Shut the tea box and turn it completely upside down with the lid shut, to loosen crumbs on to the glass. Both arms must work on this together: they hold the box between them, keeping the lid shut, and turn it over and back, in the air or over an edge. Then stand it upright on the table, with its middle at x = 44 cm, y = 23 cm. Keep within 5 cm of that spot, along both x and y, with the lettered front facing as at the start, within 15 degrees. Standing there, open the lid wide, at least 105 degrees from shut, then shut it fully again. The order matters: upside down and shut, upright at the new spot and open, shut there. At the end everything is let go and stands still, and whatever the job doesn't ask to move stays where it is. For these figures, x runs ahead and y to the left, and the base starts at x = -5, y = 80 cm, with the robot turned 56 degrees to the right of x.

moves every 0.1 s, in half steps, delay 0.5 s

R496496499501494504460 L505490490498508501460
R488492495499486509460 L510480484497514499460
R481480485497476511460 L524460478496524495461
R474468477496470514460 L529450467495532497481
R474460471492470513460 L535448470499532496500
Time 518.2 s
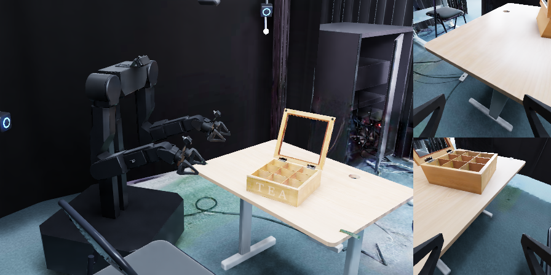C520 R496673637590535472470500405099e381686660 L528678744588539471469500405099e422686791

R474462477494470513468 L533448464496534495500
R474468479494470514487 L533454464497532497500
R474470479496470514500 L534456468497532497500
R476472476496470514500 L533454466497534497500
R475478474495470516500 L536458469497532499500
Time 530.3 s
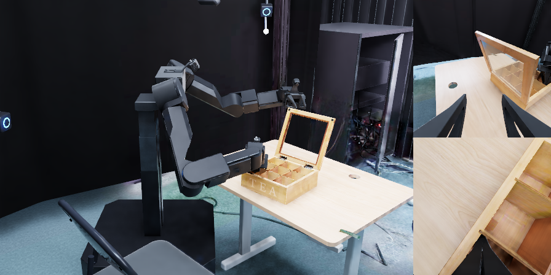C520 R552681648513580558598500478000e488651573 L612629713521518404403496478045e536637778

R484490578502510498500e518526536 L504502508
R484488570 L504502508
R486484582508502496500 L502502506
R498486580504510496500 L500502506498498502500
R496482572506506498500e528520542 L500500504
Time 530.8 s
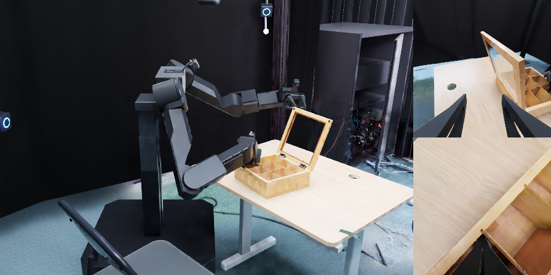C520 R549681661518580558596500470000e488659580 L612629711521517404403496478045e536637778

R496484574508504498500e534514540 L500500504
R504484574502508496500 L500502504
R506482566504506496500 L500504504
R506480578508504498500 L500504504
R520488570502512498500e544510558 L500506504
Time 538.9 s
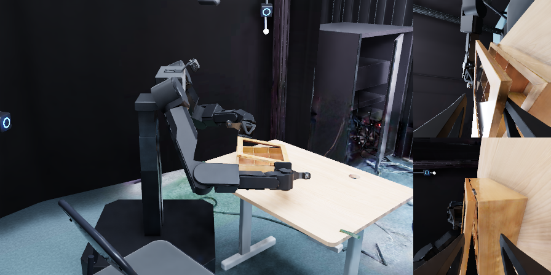C520 R578675639508520598499598480045e497653578 L548663699491517402479596518045e495659799

L570516516502484502500
L570516506502484504500
L574508498500484502500
L580510498500482502500
L574512500502484502500
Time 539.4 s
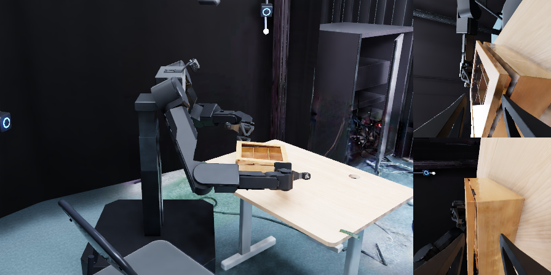C520 R578675638508520598498598480045e497653578 L548667705491518402480596519045e493658802

L574512502502484502500e534498478
Re498508506 L580512502502482504500
Re498508506 L570512500500486504500
R502496504 L566514494500486504500
L568518496502484504500
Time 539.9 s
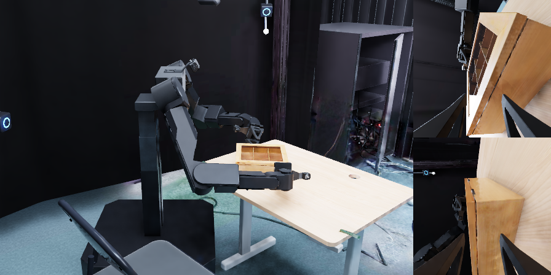C520 R578675638508520598498598480045e497653578 L562671706502519402474595518045e498659798

L566514498502486504500
L540506498500492502500
L520504500492486546500
L510500500482478590500
L514484498478476596500
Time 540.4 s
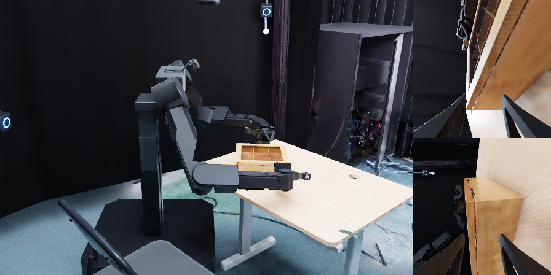C520 R578675638508521598498598480045e497654579 L580675706516521403470594515045e505659793

L518480498476476596500
L520486500478474596500
L520492500476470600500
L518492498468468602500e492520466
L510510500468470614500e488484548
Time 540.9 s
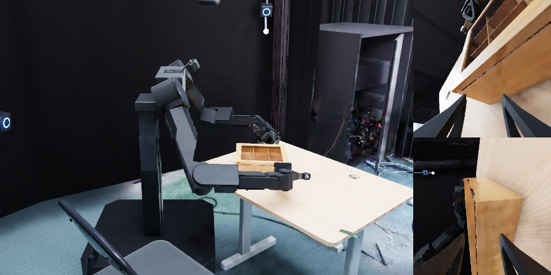C520 R578675638508520598498598480045e497654579 L582677706517523404422563502045e508662785

L484558518488484638500e478478580
L474564516484486644500e464498552
L464546490484490622500
L474502480478486598500
L488482486478482592500
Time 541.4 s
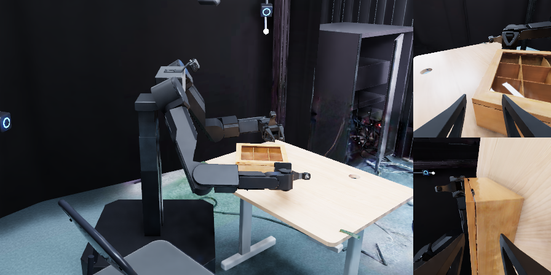C520 R578675638508520598498598480045e497654579 L589666704524513404404489475045e508670770

L492482488478480594500
R500500516 L490480476486504550500
R502500528 L490482466494526504500
R498498532 L502498474498520500500
R498498526 L504496476498520500500
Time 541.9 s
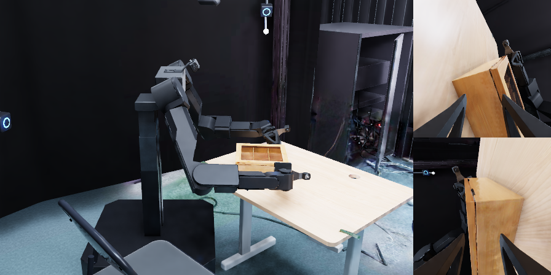C520 R578675638508520598498598480045e497654579 L587677708521523405472408472045e504669778

R498502520 L496500478498522502500
R498502520 L498502478500518502500e540470506
R498502518 L500498480498514500500e536468514
R498502518 L500506492504508500500
R498502520 L504504492
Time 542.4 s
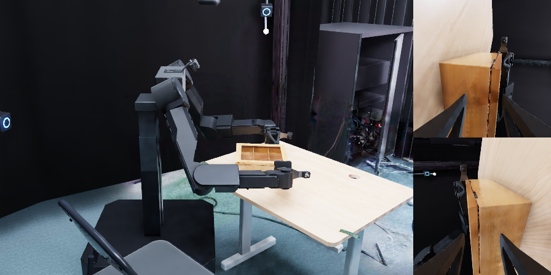C520 R579675642509519598498598481045e497655580 L584675703506522403500402478045e507668776

R498500524 L500504486
R496500524 L500502486e512484508
R496500524 L498502486e512484508
R494500524 L496502488504506498500
R494500524 L496500488
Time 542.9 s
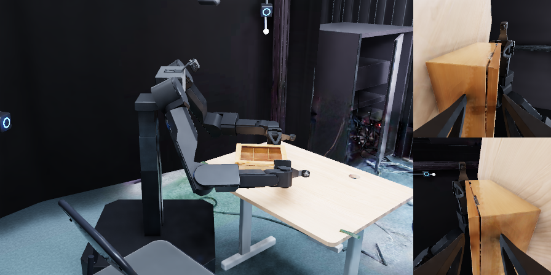C520 R579675644509520598498598480045e498656581 L583675699493521402498402479045e513663777

R494500524 L498500486
R494500524 L498500488
R494500524 L496500488
R494500524 L496500488
R494500524 L496500488
